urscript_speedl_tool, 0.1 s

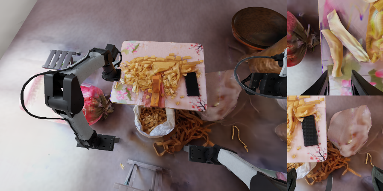R 382 408 176, 7 87 48, 99 -1 -12, 98. L -214 682 340, -1 100 -1, 100 1 -7, 31. Camera 731, -5 94 33, 100 5 0

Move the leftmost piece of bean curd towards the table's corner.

speedl(in_tool([0.000, 0.000, 0.000, 0.00, 0.00, 0.00]), a=5) # right
rq_move(0) # right
speedl(in_tool([0.005, -0.002, 0.014, 0.00, 0.00, 0.00]), a=5) # left
rq_move(176) # left
